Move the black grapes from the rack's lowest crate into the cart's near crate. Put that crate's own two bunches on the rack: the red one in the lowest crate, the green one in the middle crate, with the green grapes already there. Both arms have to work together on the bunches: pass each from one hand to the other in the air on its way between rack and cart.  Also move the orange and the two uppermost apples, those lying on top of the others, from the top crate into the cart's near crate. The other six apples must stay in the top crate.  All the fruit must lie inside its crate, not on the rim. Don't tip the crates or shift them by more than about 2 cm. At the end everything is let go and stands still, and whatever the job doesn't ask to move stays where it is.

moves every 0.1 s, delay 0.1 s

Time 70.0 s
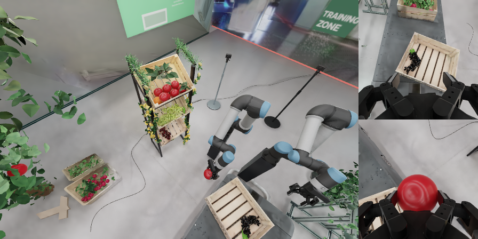C553 R571797327466593484483511598076 L698757277455582465424485563085

R534543447
R535542447500498500490
R538539447
R540538448
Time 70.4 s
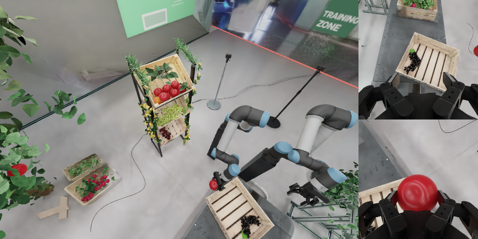C553 R584813309467593483479510597076 L698757277455582465424485563085

R542537448
R542537448
R540540450
R539543451
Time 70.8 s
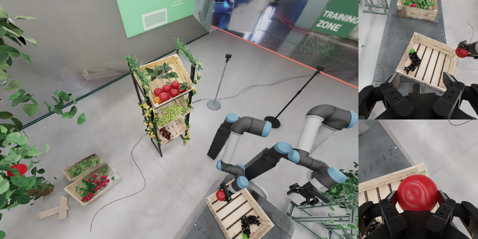C553 R599827291467593483479510597076 L698757277455582465424485563085

R530554462
R522563471
R509567486
R503562493
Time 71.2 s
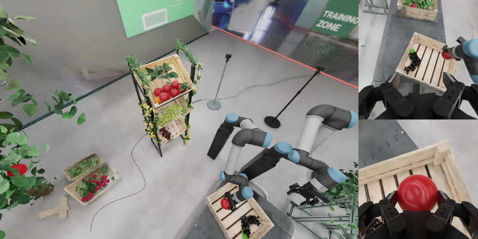C553 R610848278467593483479510597076 L698757277455582465424485563085

R498551499
R498543498
R498533498
R498529498
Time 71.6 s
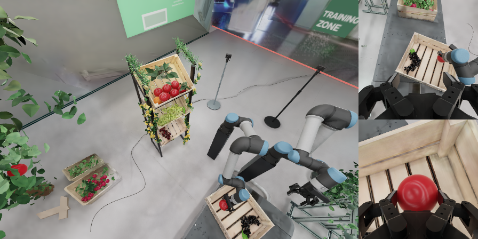C553 R611864278467593483479510597076 L698757277455582465424485563085

R498521498
R498517498
R498508497499500500514
R498503498499500500509
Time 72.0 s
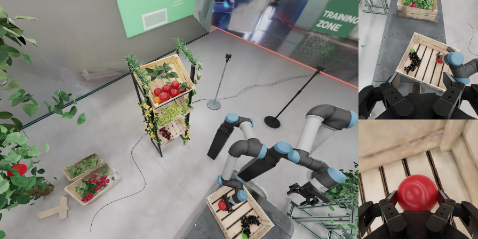C553 R611874278467593483479510597076 L698757277455582465424485563085

R498498497499500500509
R497498498499500501505
R497499498
R497499498
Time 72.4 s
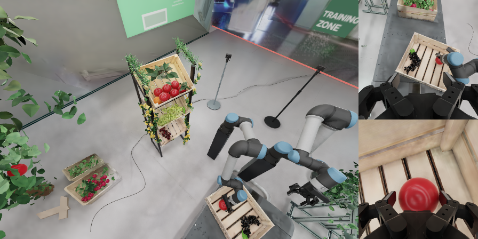C553 R611875278467593483479510597085 L698757277455582465424485563085

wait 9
R503492502
R505485503
R509470505
R510461504
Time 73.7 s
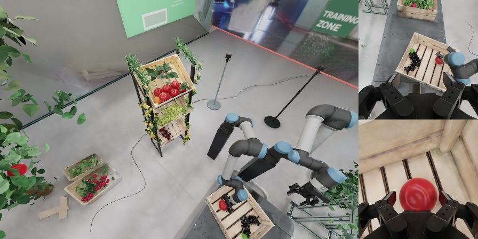C553 R611871278466593482479511597085 L698757277455582465424485563085

R509444503
R505435501
R502425500
R501421500
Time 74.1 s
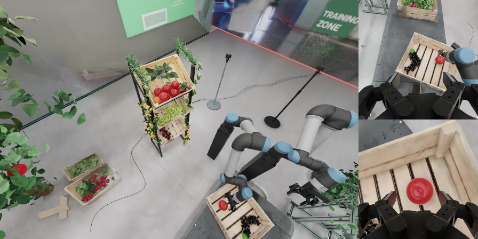C553 R613853279466593483479511597085 L698757277455582465424485563085

R496420506
R491421512
R478431527
R468439536
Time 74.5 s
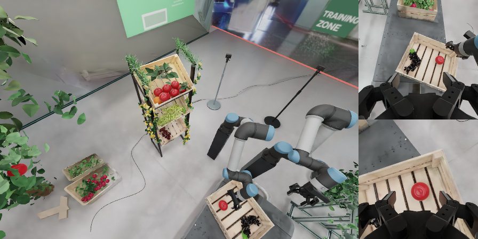C553 R611826281466593483479511597085 L698757277455582465424485563085

R459449546
R457453547
R456456549
R456457549
